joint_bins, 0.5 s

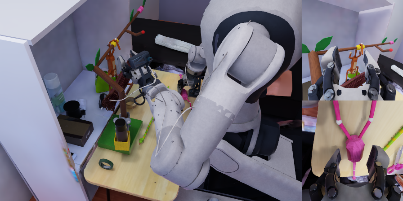R joints -103 -28 45 -116 -105 -38 42, 207 -253 11, 21 6 -98, 92 32 22, 61. L joints 64 -46 -9 -113 36 33 46, 392 41 397, 79 -50 37, -57 -81 13, 51. Camera 53 802 957, 22 -69 -69, -95 -30 0

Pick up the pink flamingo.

130 123 126 134 125 128 126 38 128 128 128 128 128 128 128 105
